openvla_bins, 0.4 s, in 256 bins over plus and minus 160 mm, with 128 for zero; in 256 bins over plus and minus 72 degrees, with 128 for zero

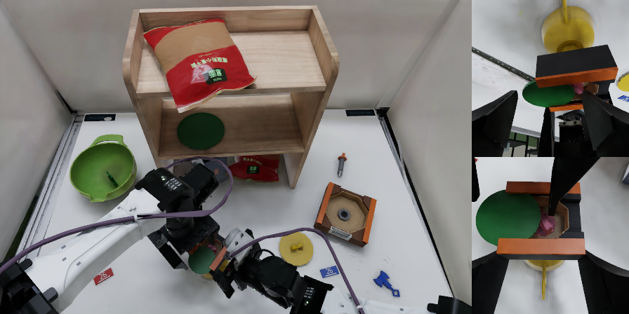R -33 246 712, -78 -26 56, 57 -67 48, 78. L -93 220 684, -2 57 82, 71 -57 41, 75. Camera 831, 2 -56 -83

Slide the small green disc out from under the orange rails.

128 128 128 128 128 128 107 129 133 124 128 122 118 217
